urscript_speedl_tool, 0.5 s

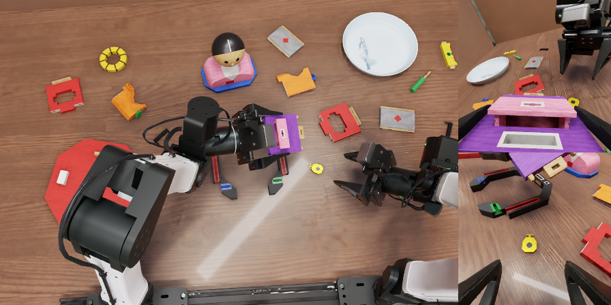R 234 801 237, -78 50 39, 43 -3 90, 63. L 91 740 296, 96 21 20, 14 26 -95, 80. Camera 850, -2 94 33, 100 2 0

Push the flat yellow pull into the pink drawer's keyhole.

speedl(in_tool([-0.012, -0.008, 0.005, 0.02, -0.04, 0.05]), a=5) # right
rq_move(81) # right
speedl(in_tool([0.000, 0.000, 0.000, 0.00, 0.00, 0.00]), a=5) # left
rq_move(145) # left
